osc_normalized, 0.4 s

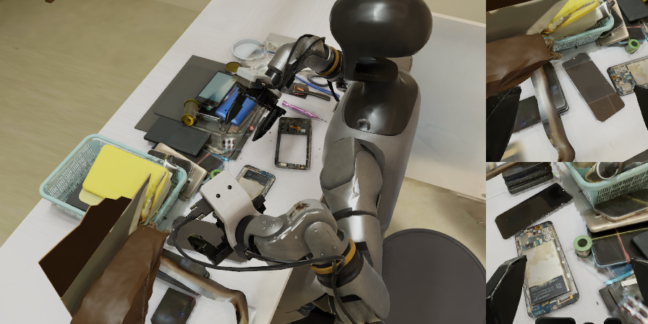R 248 -26 116, 25 81 -53, 90 -40 -17, 82. L 164 274 223, 73 -32 -61, -37 -93 4, 82. Camera -61 671 892, 26 -60 -76, -92 -40 0

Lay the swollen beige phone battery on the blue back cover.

[-0.136, 0.234, -0.162, -0.259, -0.026, 0.289, -1.00, 0.000, 0.000, 0.000, 0.000, 0.000, 0.000, -1.00]
